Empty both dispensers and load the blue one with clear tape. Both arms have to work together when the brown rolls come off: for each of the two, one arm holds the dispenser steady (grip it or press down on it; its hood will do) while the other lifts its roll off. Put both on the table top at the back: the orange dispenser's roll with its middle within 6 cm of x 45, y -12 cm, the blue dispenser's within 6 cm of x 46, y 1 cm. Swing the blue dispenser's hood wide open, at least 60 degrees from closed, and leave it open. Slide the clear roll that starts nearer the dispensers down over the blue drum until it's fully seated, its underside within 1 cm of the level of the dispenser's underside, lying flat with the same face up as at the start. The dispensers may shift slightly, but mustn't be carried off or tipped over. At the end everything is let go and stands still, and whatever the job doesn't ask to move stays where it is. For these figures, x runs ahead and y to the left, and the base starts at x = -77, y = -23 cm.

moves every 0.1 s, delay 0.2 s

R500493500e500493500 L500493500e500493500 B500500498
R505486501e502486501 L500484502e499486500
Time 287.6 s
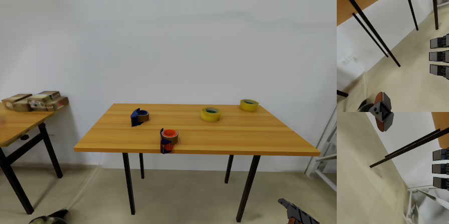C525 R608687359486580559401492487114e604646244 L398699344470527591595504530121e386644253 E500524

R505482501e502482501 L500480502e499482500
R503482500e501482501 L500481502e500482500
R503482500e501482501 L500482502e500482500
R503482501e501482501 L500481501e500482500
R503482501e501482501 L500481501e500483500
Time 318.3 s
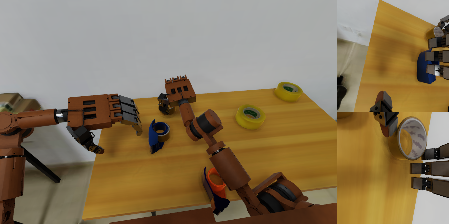C545 R504646400499600492434494425061e568629277 L444628338475597499540511591114e390629262 E492545

R500501500501500499518
R500500500500500500518e509501508
R500500500500500500513e511501510
R502500501
hold
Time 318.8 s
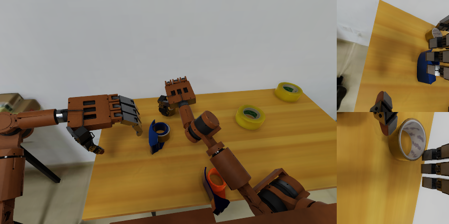C545 R505647400501600493433495426091e570629279 L444628338475597499540511591114e390629262 E492545

hold
hold
hold
hold
hold
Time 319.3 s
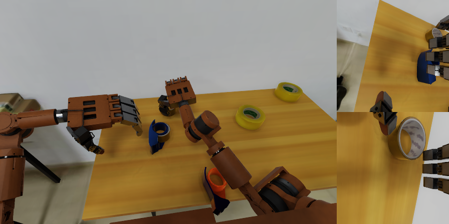C545 R505647400501600493433496426092e571629280 L444628338475597499540511591114e390629262 E492545

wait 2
R500495500
R500490500
R500478500
R500469500e508495516
R503468493499495501500e522499518
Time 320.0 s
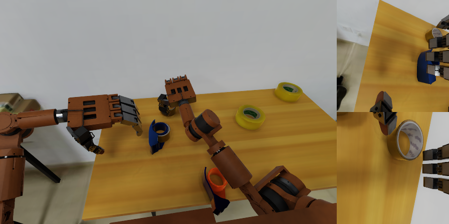C545 R505644400501600493433496426092e573629282 L444628338475597499540511591114e390629262 E492545

R507470486500490499500
R512481474500482499506
R519491465500476498506
R524499457499472498506 L501500501
R526503454499469497506 L501500503
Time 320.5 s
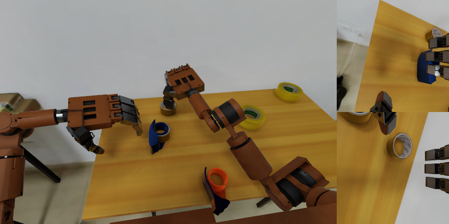C545 R509629392504600495449498414097e592627290 L444628338475597499540511591114e390628262 E492545

R528504453499468496507e611445526 L507501514
R529504453499468497505 L513502525
R527502458499471497506 L521503538
R524499463499477497505 L526503547
R516497475498483500500e514516485 L515502529
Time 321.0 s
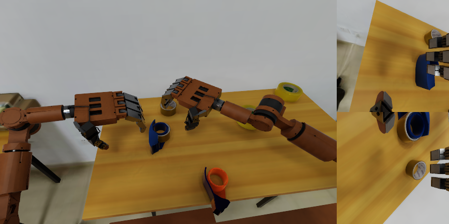C545 R521632367514599500505500400111e642608301 L447629345475597499540512591114e393626267 E492545

R513493476497483502500e503528476 L513501524501501501500
R513492474497482502500e499530474 L518502532
R507493479497486504500e496525479 L514502525
R501495487497494504500e495515488 L508500515
R500500496 L504500506
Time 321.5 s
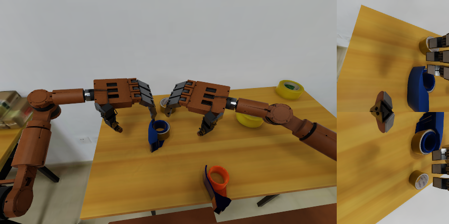C546 R527629358518598504527499404113e647606296 L456628365474596500542511590114e397616283 E492545

hold
hold
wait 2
R500503499 L500503501
R501506499 L500506501
R501512499 L501510501499499499500
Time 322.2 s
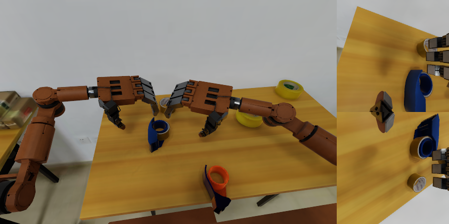C546 R527628357515599503530499405113e646610293 L457628367474597500542511590114e398614285 E492545

R501517499500499500500e490518488 L501514501
R500520498e489520487 L500514501
R500523498 L500511500
R500520499 L500506500
R499516499 L500502500
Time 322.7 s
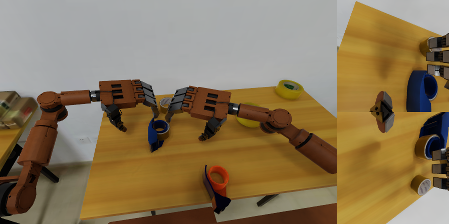C545 R528636357516599504530499405113e643616289 L457634368474597500542512590115e398615284 E492545

R499511499 L498500500
R500507499 L496500500
R500504499 L491501499500501500500
L487501499
L482501497500502500500
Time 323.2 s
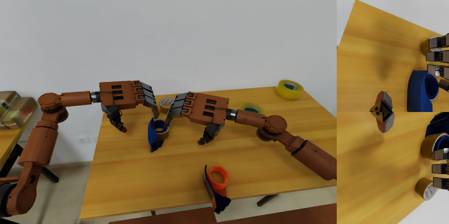C545 R528641357515599504530499405113e641619286 L457635368475597500542512590115e398615284 E492545

L479502495
L477504492500503500500
L476505490500504500500
L477504486500504500500
L478503483500503500500
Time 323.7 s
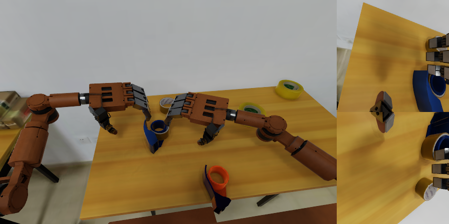C545 R527642357515599504530499405113e641620286 L447635365475597501546511588114e392615284 E492545

L480503480500503500500
L482502478500504500500
L486501476500504500500
L489501476500504500500
L492501481
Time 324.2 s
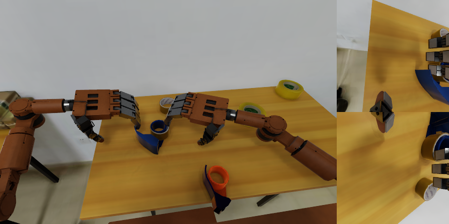C546 R527642356515599504530499405113e641620286 L435637356475597503552511585114e385618280 E492545

L495501486500502500500e501506494
L498501492e503503498
L498500497
hold
hold
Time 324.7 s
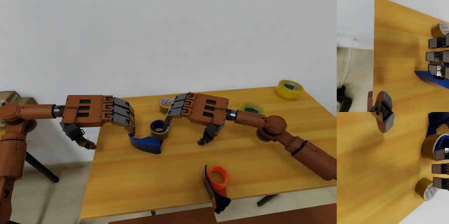C546 R527642356515599504530499405113e641620286 L431636348475597504555511583114e383622276 E492545

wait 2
R500495500
R500490500
R500479500 L501500500
R500470500 L501499501
R497469491497498499500 L501491502
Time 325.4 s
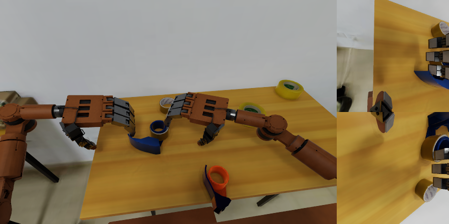C546 R527640355515599502531497405113e642618287 L432636348475597504555511583114e383621276 E492545

R495471482494495499500 L501484502
R491481467489492499500e493496511 L507479505500499499500
R487490455484490499500e486505507 L514475508
R484496448482488499500 L528482514500497497496
R484499443481487500500 L540489519500496496500
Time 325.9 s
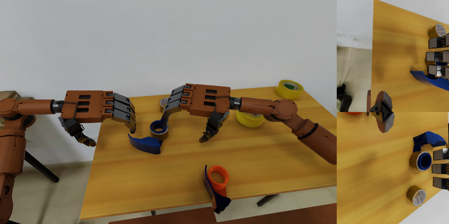C546 R524625345516598490539484409113e643611294 L434630349476597503555511583114e385620278 E492545

R486500452484489500500e482512502 L550497522499495494500
R488500463487491500500e480514500 L555503524499494493500
R493501477492494500500 L558505525499494494492
R496500488496497500500 L558504525498495494492
R499500496 L550503521498496494500
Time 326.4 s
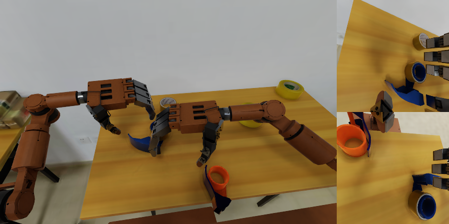C546 R516626320521592466555460427113e635615297 L458626360485599500548507588104e399618282 E492545

L543502517499496495500
Re495505497 L528502512500497497500
Re494506497 L517501507500498498500
L508500503
L502500501
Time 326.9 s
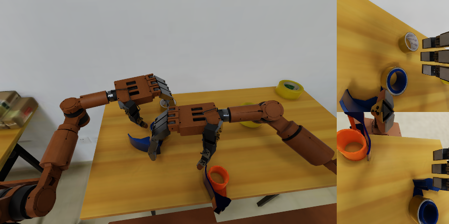C546 R516626318521591464556458429113e633616297 L480629368493600497542505590100e413615283 E492545

hold
hold
hold
hold
hold
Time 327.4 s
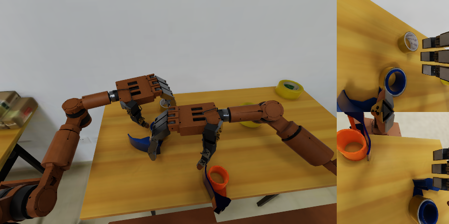C546 R516626318521591464556458429113e633617296 L481629369493600497542506591100e413615283 E492545

hold
R499502500 L500503499
R498505499 L500505499
R498509499 L501512499499501500500
R498512499 L501519499
R499512499 L500522498e494505497
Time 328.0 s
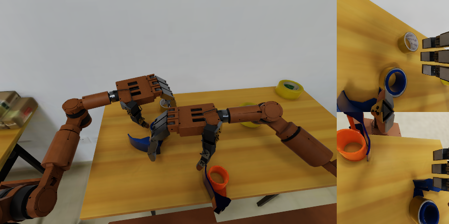C546 R515627318521591463556458429113e633618296 L481630369493600497542505591100e413615282 E492545

R499512499 L500525499e493505496
R500509499 L500520499
R500506500 L500514499
R500503500 L500507500
Re497504497
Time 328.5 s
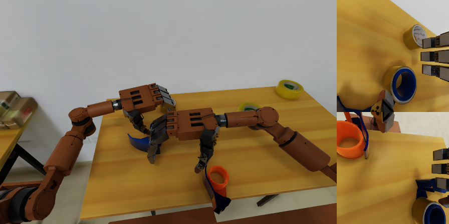C546 R515632318521591463556458429113e632620293 L481640368494600497543506590100e412616281 E492545

Re498504497 L500500500500500500487
L500500500500500500487
L500500500500500500480e493501500
L500500500500500500477e492501501
hold
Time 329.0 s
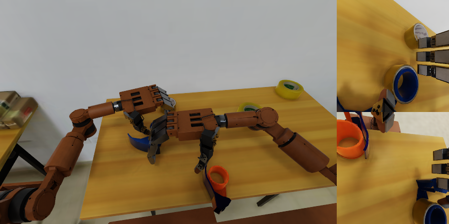C546 R515632318521591463556458429113e631621293 L482642368494600496543506590075e412617281 E492545

hold
hold
hold
hold
hold
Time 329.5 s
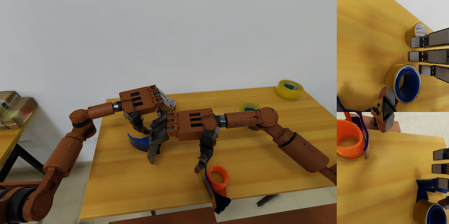C546 R515632318521591463556458429113e631621293 L481642368494600496543506590063e410617281 E492545

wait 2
L500498500
L500495500
L500489500
L500483500
L500475500
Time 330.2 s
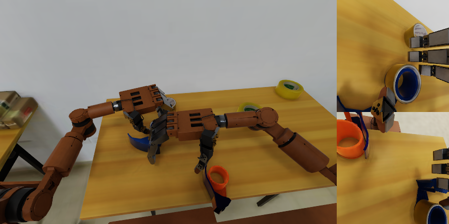C546 R515632318521591463556458429113e631621293 L481640368494600496543506590063e410617281 E492545

L500469501
L500469501
L500471501
L500481501
L500489500
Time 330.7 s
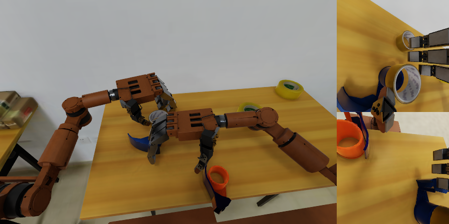C546 R515632318521591463556458429113e631621293 L482626368494600496543506590063e409615283 E492545

L500495500e494499502
Le494500501
hold
hold
hold
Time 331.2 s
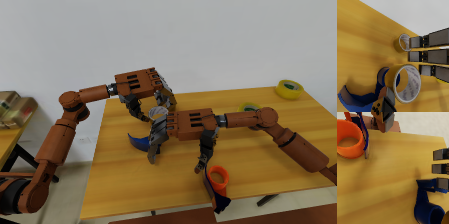C546 R515632318521591463556458429113e631621293 L481622368493600497543506590063e407614285 E492545

R500495500 L498501502500497500500
R500490500 L496500504500493500500
R504482503500501500500 L492500509501485500500
R507475506501502500500 L488502514501478500500
R519479514503504500500 L484503518500472500500
R529484521504505500500 L483503520500469501500
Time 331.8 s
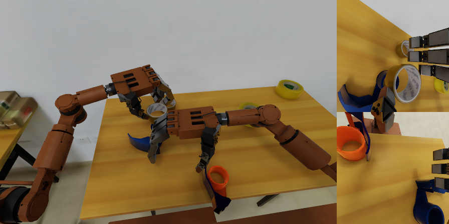C546 R516628318521590462556457429113e633619294 L479620372495600496527505596063e408618279 E492545

R541494528504507499500e519498486 L481505522501468501500
R548501533505508499500e520501479 L480507523501468501500
R552505536505508500500 L476515527500467501500
R552504535505508500500 L473522530500467501500e549495478
R552503534505509499500 L475529529500471500500e540491486
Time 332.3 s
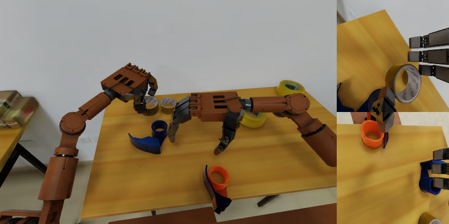C546 R535623332518593469546464419113e642616289 L469623384497600494470505595063e419627265 E492545

R552503534505509499500 L476533528500475501500
R551504534505509500500e509501485 L484530520500483500500
R551503534505509500500e504502488 L490527512500490501500
R551504534505508500500 L495518506500495500500
R551504535505508500500 L498512501
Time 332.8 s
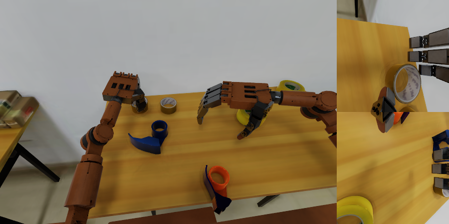C546 R564624351515596476532472409113e651613280 L459638397500600493432505573064e437623258 E492545

R550503535505509500500 L500506500500500501512
R551503535505509500500 L500502500500500501512
R551503535505508500500 L500501500500500500524
R550503534506508500500e494501508 L500501500500500500524
R545502531505508500500e492501509 L501500500500500500506
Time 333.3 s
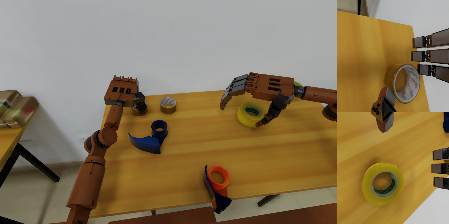C546 R592628369513598483516481403113e654612278 L458643398500600492429505571082e437623258 E492545

R541504528504507500500 L501500500
R529501521503505500500 L500500500
R519500513502503500500
R508499506
R501499501
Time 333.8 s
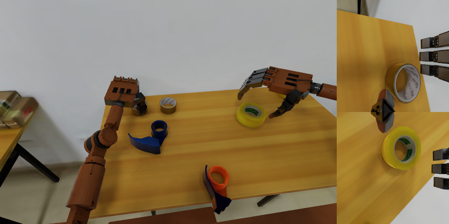C546 R614630383513599490504489401113e652610282 L458643398500600492430505571096e437623258 E492545

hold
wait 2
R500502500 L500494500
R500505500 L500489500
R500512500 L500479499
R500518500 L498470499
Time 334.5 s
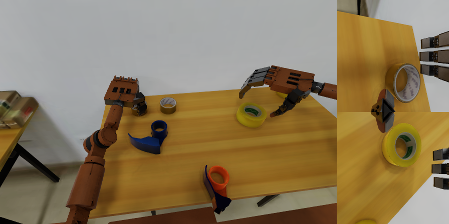C546 R615630384513599491503490401113e652610283 L458642398500600492430505571096e436624258 E492545

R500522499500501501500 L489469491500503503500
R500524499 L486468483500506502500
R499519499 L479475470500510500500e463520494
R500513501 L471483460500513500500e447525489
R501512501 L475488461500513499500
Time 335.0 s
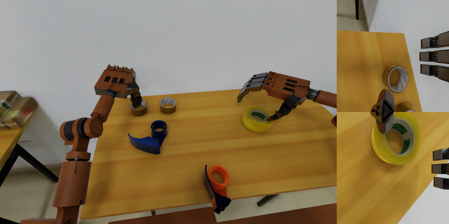C546 R614637384509599490503490401113e650613281 L453625393499600493434505575096e428626260 E492545

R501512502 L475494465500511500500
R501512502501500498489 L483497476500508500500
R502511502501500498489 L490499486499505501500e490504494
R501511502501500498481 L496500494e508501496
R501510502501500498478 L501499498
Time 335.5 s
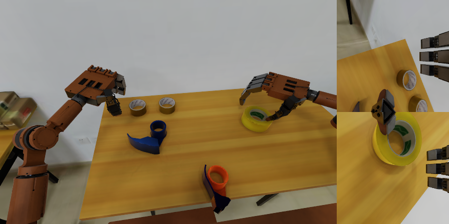C546 R614637383508599490503489401101e650613281 L440620377497600494449504586096e403635256 E492545

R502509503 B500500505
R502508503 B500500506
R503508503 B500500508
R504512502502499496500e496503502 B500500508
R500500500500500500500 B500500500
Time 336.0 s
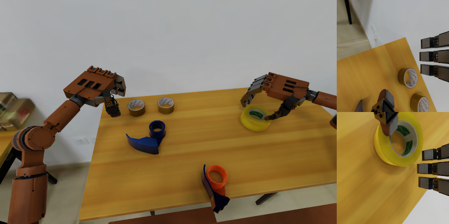C546 R613638384508599489503489401080e650614281 L440620376497600493451505587096e405635256 E492545

R500500500500500500500 B500500500
R503513502
R500507500
hold
hold
